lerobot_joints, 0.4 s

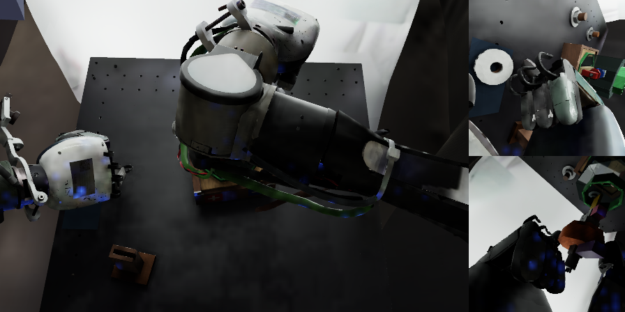R joints 8 -98 70 -60 -91 33, 517 -17 230, 44 59 -67, -80 60 0, 54, tips 39 111 69, 42 30 76, 23 74 2, 36 73 -13, 47 71 -29. L joints 45 -57 77 61 -40 56, 488 210 37, 20 7 -98, 33 -94 0, 61, tips 33 -116 79, 31 -28 82, 25 -73 17, 41 -70 5, 56 -67 -8. Camera 165 -14 701, 46 -1 -89, -2 -100 0
{"right_j1.pos": 7.5, "right_j2.pos": -97.7, "right_j3.pos": 69.6, "right_j4.pos": -60.2, "right_j5.pos": -90.7, "right_j6.pos": 33.2, "right_grip.pos": 57, "right_thumb_x.pos": 38.5, "right_thumb_y.pos": 110.5, "right_thumb_z.pos": 68.8, "right_index_x.pos": 41.7, "right_index_y.pos": 29.6, "right_index_z.pos": 75.7, "right_middle_x.pos": 22.8, "right_middle_y.pos": 74.1, "right_middle_z.pos": 1.9, "right_ring_x.pos": 35.9, "right_ring_y.pos": 73.0, "right_ring_z.pos": -13.0, "right_little_x.pos": 47.2, "right_little_y.pos": 70.9, "right_little_z.pos": -29.0, "left_j1.pos": 44.7, "left_j2.pos": -56.8, "left_j3.pos": 76.6, "left_j4.pos": 61.0, "left_j5.pos": -39.6, "left_j6.pos": 55.6, "left_grip.pos": 64, "left_thumb_x.pos": 32.8, "left_thumb_y.pos": -115.5, "left_thumb_z.pos": 79.1, "left_index_x.pos": 30.6, "left_index_y.pos": -28.3, "left_index_z.pos": 82.4, "left_middle_x.pos": 25.4, "left_middle_y.pos": -73.2, "left_middle_z.pos": 16.8, "left_ring_x.pos": 40.7, "left_ring_y.pos": -69.8, "left_ring_z.pos": 4.8, "left_little_x.pos": 56.4, "left_little_y.pos": -66.7, "left_little_z.pos": -7.6}

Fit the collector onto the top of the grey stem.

{"right_j1.pos": 6.3, "right_j2.pos": -97.9, "right_j3.pos": 69.6, "right_j4.pos": -60.9, "right_j5.pos": -90.8, "right_j6.pos": 34.6, "right_grip.pos": 11, "right_thumb_x.pos": 38.5, "right_thumb_y.pos": 110.9, "right_thumb_z.pos": 68.8, "right_index_x.pos": 41.7, "right_index_y.pos": 29.7, "right_index_z.pos": 75.7, "right_middle_x.pos": 22.8, "right_middle_y.pos": 74.1, "right_middle_z.pos": 1.9, "right_ring_x.pos": 35.9, "right_ring_y.pos": 73.0, "right_ring_z.pos": -13.0, "right_little_x.pos": 47.2, "right_little_y.pos": 70.9, "right_little_z.pos": -29.0, "left_j1.pos": 44.7, "left_j2.pos": -56.8, "left_j3.pos": 76.6, "left_j4.pos": 61.0, "left_j5.pos": -39.6, "left_j6.pos": 55.6, "left_grip.pos": 69, "left_thumb_x.pos": 32.8, "left_thumb_y.pos": -115.3, "left_thumb_z.pos": 79.1, "left_index_x.pos": 30.6, "left_index_y.pos": -28.5, "left_index_z.pos": 82.3, "left_middle_x.pos": 25.5, "left_middle_y.pos": -73.2, "left_middle_z.pos": 16.8, "left_ring_x.pos": 40.7, "left_ring_y.pos": -69.8, "left_ring_z.pos": 4.8, "left_little_x.pos": 56.5, "left_little_y.pos": -66.7, "left_little_z.pos": -7.5}
